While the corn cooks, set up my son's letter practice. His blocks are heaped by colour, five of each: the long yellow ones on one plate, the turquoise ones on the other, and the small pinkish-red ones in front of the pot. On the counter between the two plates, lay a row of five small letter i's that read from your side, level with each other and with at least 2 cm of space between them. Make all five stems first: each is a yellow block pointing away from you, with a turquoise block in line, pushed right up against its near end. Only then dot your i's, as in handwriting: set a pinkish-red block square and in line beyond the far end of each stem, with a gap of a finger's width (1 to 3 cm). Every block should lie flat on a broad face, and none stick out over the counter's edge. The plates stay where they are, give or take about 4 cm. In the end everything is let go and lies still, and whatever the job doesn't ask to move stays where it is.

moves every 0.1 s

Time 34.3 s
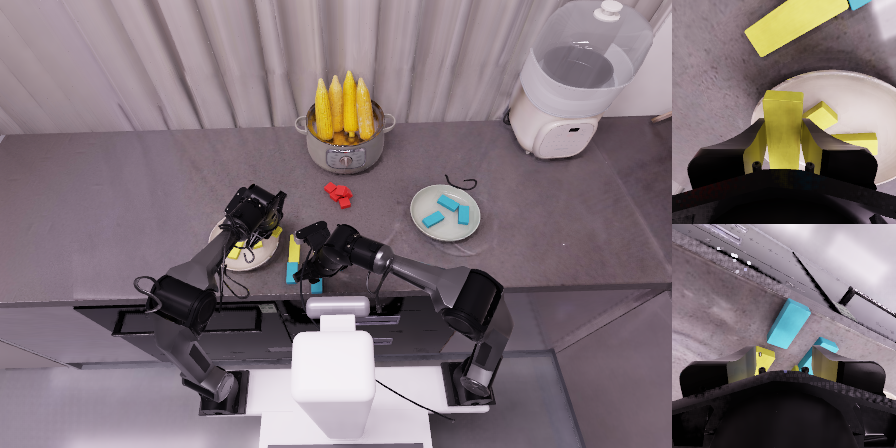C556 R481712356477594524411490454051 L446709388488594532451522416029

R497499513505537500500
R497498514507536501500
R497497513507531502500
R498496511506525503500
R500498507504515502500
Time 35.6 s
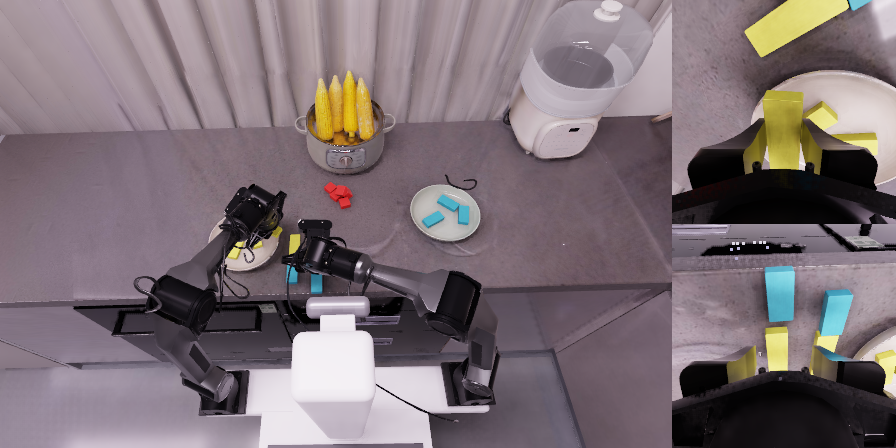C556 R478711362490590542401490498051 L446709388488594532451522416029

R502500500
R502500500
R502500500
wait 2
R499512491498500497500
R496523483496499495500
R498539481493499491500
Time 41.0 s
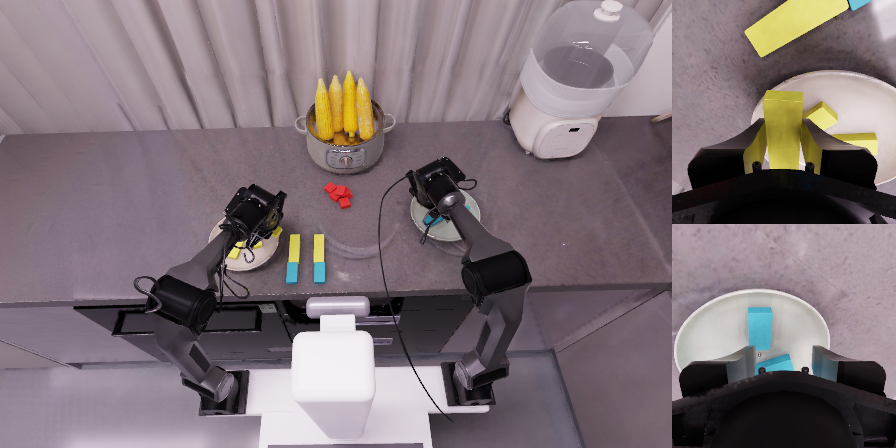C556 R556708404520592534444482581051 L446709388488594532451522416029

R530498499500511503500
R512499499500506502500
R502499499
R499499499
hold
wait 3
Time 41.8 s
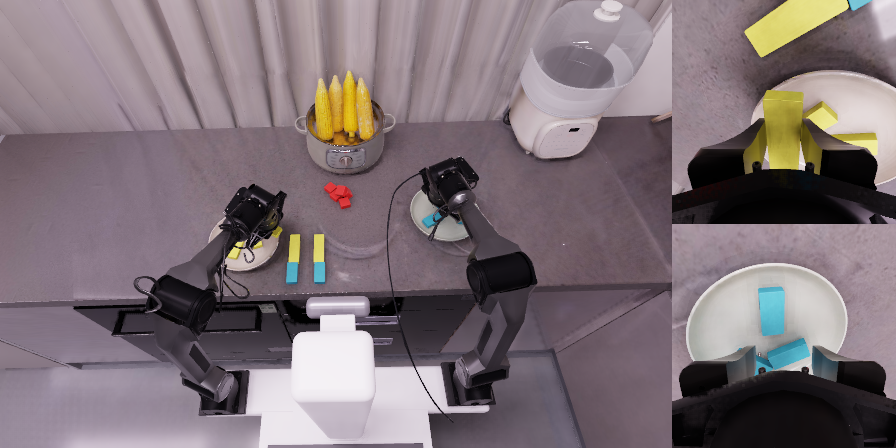C556 R561708404521592533450481585051 L446709388488594532451522416029

hold
hold
hold
hold
R499514500496499499500 L511501500499507501490
R499529499490499499500 L523502500499514502490
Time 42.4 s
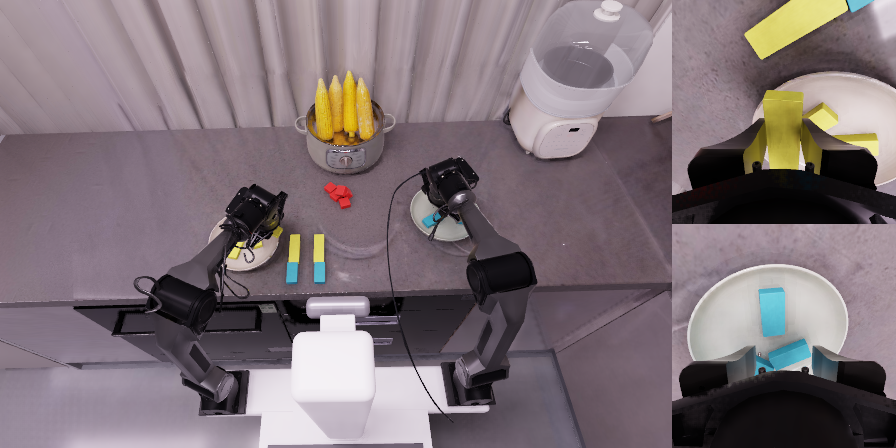C556 R561709403521593532451482585051 L448709388488594532448521417029

R499546498485500499500 L541504498498524503490
R499559496482499498500 L554505496498531504490
R500551496487499498500 L561505492498535504490
R501539497492499499500 L564506489498537504490
R501522498496499500460 L564505486498537504490
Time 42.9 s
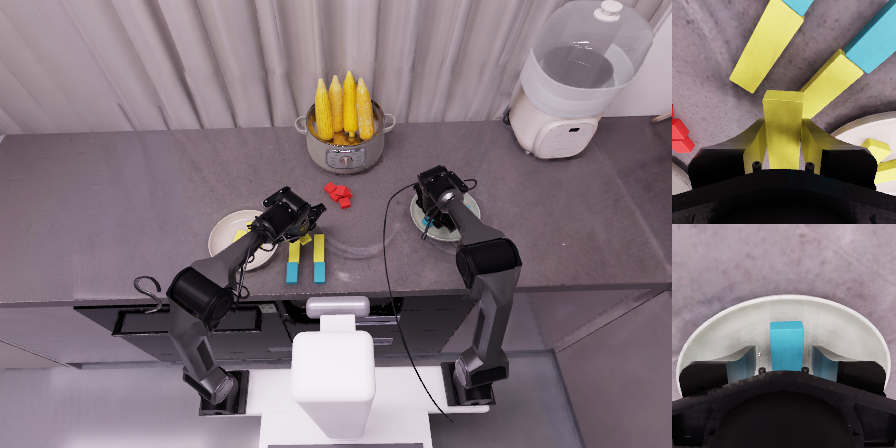C556 R561725402522596517451496587051 L467713386495595531419515443029

R501513499498499500460 L564505483499537504490
R501509498498500500464 L563507479499537503490
R501508497498500499474 L561508475499537503490
R502495497500500500474 L546518479497528503490
R502482497502500500474 L532526484496519503490
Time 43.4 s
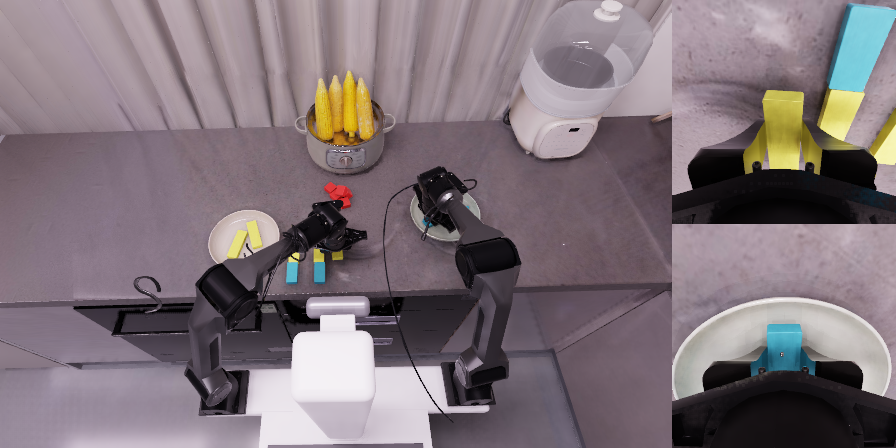C556 R561725403522596518451495587028 L492720376503597525400505492029

R491466496507495500490 L517524493497509501490
R479453496511491500490 L509517499500504498490
R457464490508482500490 L505506501501501497515
R441483483503476499490 L503502500501500497515
R434498476498472497490 L501502498500500498513
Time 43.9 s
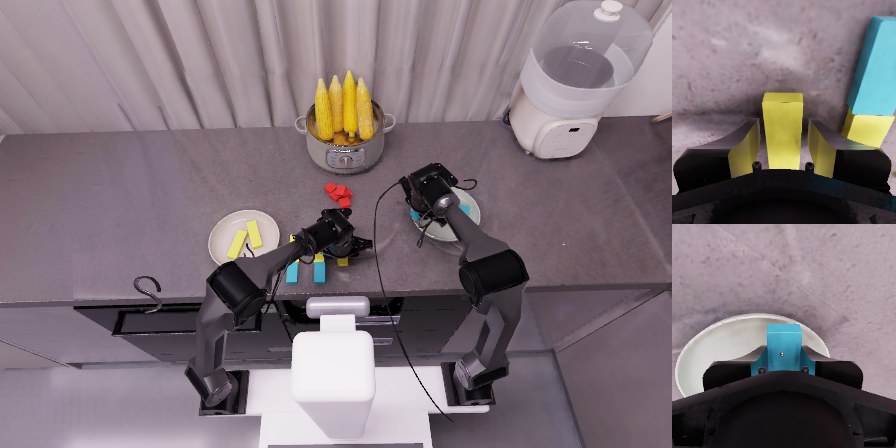C556 R546712400515594531436485576028 L495726376503597523400504497042

R433506472496471497490 L502500499
R443506474496475497490 L500486499
R455505477497480498490 L500472499501500497500
R475504485498488498490 L486459507505502496500
R490504491498494499490 L473449515508503494500
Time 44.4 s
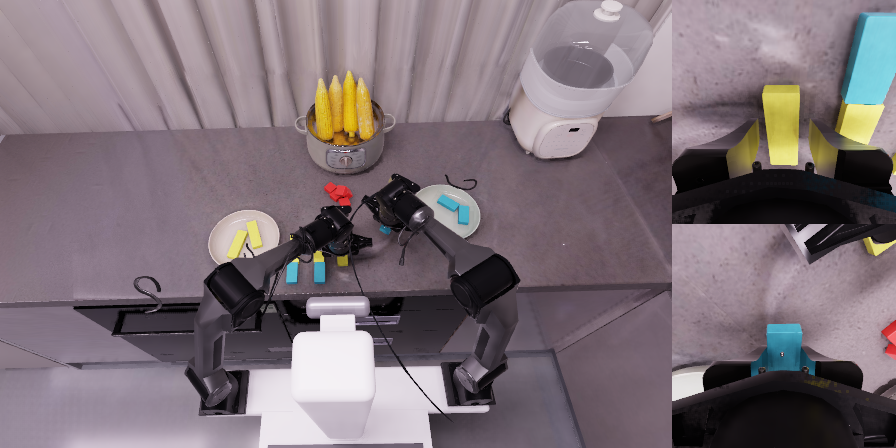C556 R527713391508594532418489555028 L494721376505597525400505499043

R499504496499497499490 L453456523508504496500
R501503497 L437471525505505499500
R501503497 L428486522503506501507
R501503498 L427492519502508502507
R500503498 L429492514504508501500
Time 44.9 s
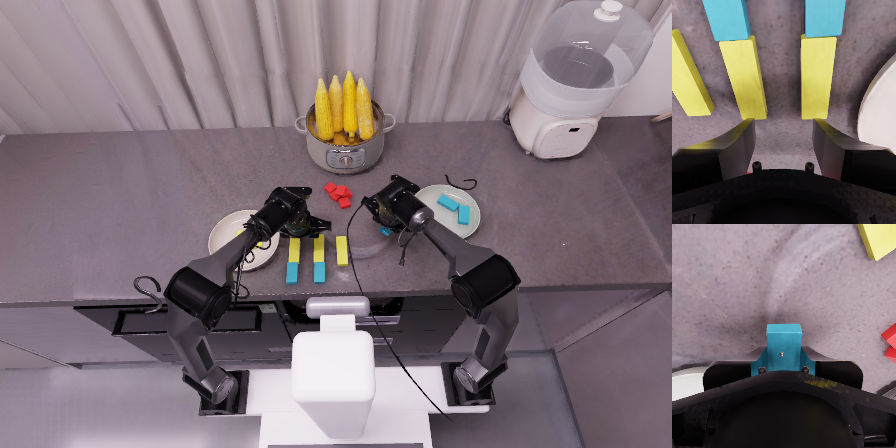C556 R527713390508594532417489555028 L466713385504596527400503506049

R500503498 L430492511505508501500
R500503499 L430493506505508501500
R500503499 L429494503505508501500
R500503499 L430495497505508501500
R500503499 L432497493506508501500
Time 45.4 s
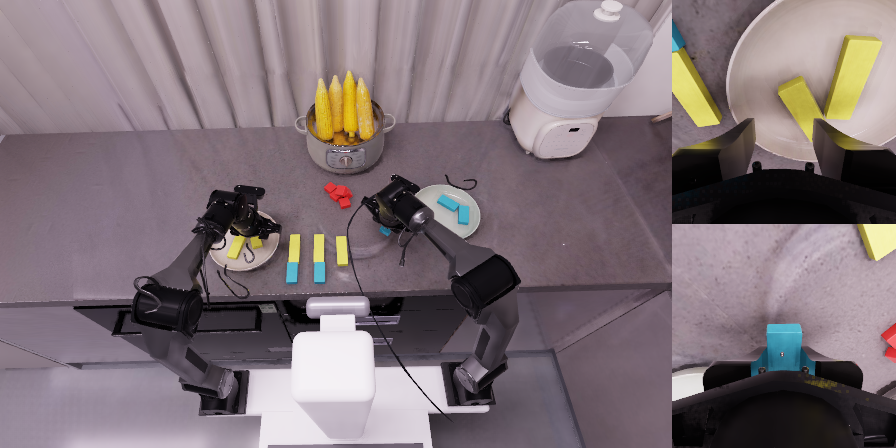C556 R527713390508594532417489555028 L435712384503596528402498517049

R500503499 L444497491506506501500
R500503499 L456498492506505501500
R500502499 L477497496505503500500
L492497501504501498500
L501497503504500497500
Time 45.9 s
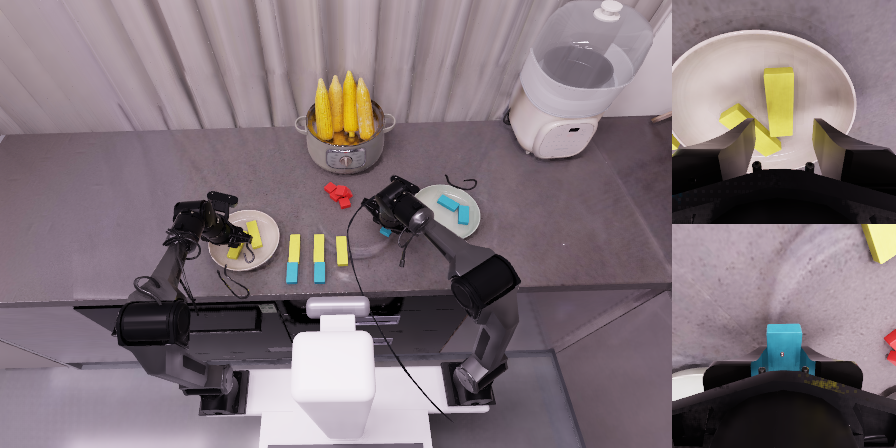C556 R527713390509595531416490554028 L420712380501595530403494524049

L503498504504499497500
L503498504504498497500
L503498504503498497500
L502497504503498497500
L502497504503498497500
L502497504503498497500
L502497504503499497500
L503497504503499497500
L503497504503499497500
L503497504503498497500
L503497504503498497500
L503497504503498497500
L502497504503498497500
L502497504503498497500
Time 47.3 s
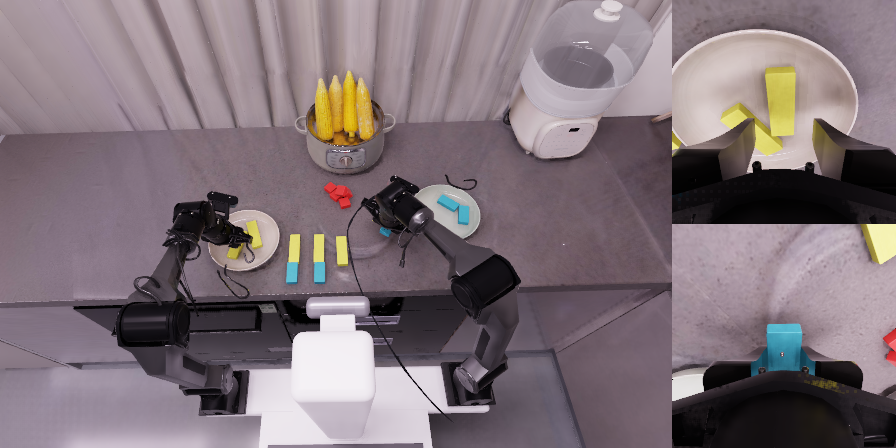C556 R527713390509595531416490554028 L420712380502595531403494524049

L502498504503499497500
L502498504503499498500
L502498504503499498500
L502498503502499498500
L502498503502499498500
L502498503502499498500
L502498503502499498500
L502498503502499498500
R490501493499495500490 L502510504502499497500
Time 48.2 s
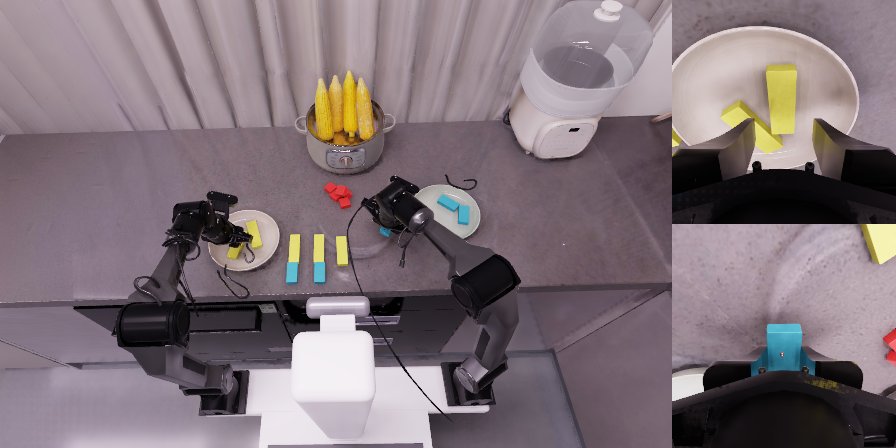C556 R527713390509595531416490553028 L421712381503595532403495523049

R479502486499491499490 L503521505502499496500
R463504474498484499490 L502532504502499497500
R452505464498479499490 L502539503501499497500
R448506456498475499490 L501535503
R449506452498474499490 L500528502
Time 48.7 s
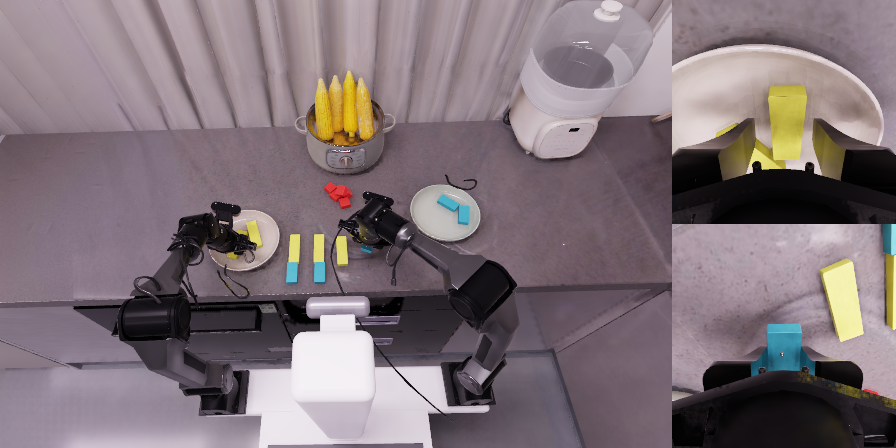C556 R513715379503595531406492533028 L421722381506594534403498522049

R452508448498473499490 L500516502500499499460
R455510446497474498490 L500509502500499500460
R467523456497479498490 L500506501499499500465
R478535468497485497490 L500505501499500499473
R490537484498493498490 L500492501499500499473
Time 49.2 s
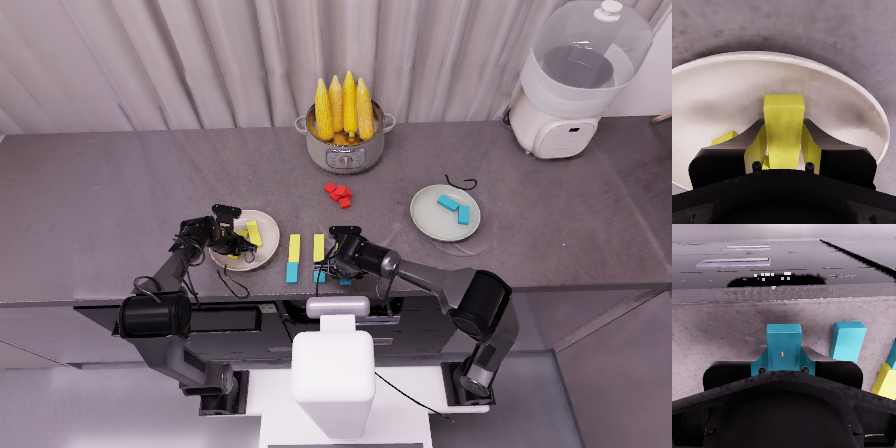C556 R497722358495596527400495499028 L421725382506594534403498522028

R496535495499498499490 L501478501499500500473
R499523504 L512462505
R499513510 L522450509500498500490
R500507514 L543461514499496499490
R501506517 L559477516499494498490
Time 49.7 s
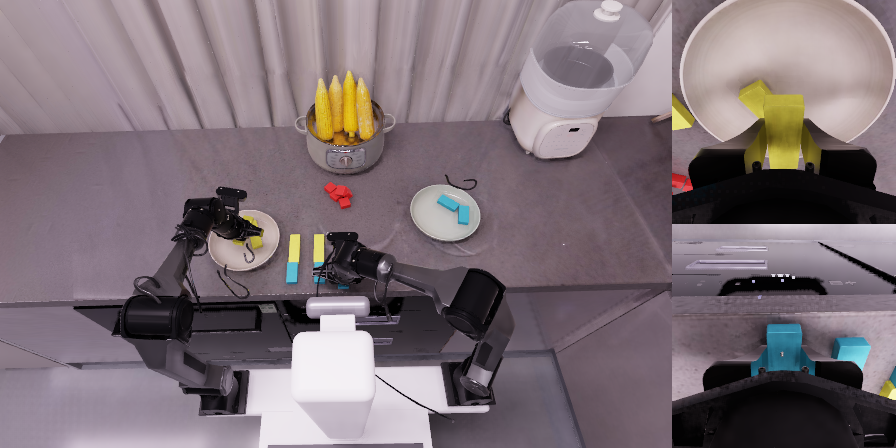C556 R495727359493596528400494497028 L430711386506594534402499521028

R501505517498501499490 L570492515498493497490
R501505516 L573500513498493498490
R502505511498501499515 L561501508499493498490
R502505505498502499515 L549500505500494499490
R502505502498502499513 L526499503500496500490
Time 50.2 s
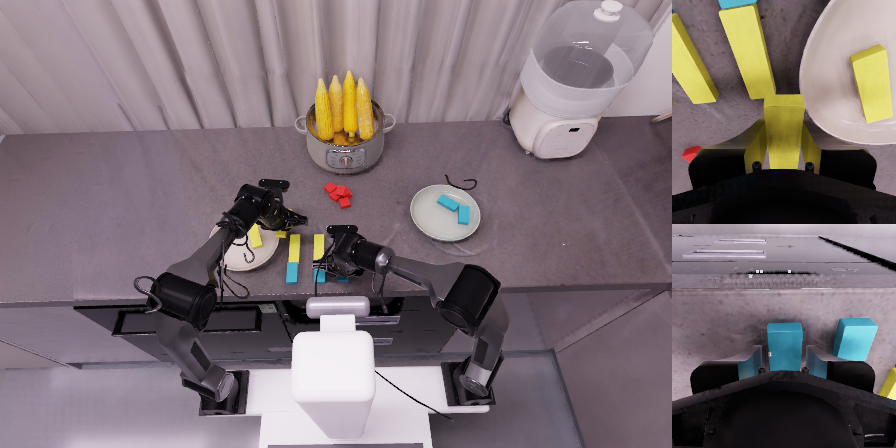C556 R495727363493596528400494496041 L456711390507594533401503513028

R501505501 L511498502
R502492501 L501497502
R503479501 L499496502
R513465510500502499500 L499496502
R523455520501503500500 L499497501
